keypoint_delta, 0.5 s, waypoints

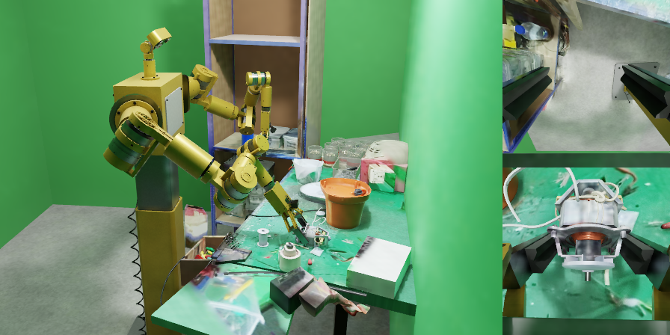R 203 833 1558, 60 78 -17, -27 1 -96, 69. L 66 759 2268, -2 100 2, -12 1 -99, 91. Camera 859, 0 34 94, 100 0 0

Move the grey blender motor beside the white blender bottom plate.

R490471499486501468513500546 L500500500500500500500500500
